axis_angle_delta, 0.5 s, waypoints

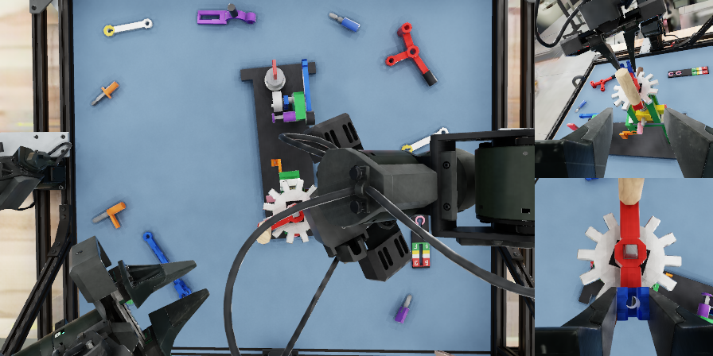R -39 -56 242, -20 47 -86, 91 42 2, 20. L -123 101 317, 41 -82 -41, -89 -26 -38, 38. Camera 4 2 697, -2 3 -100, 0 -100 -3

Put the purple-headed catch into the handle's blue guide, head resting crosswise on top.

right position: 0.0 0.0 0.0; gripper: 3.5
left rotation: 0.96 -0.14 -0.25 0.1; gripper: 3.9
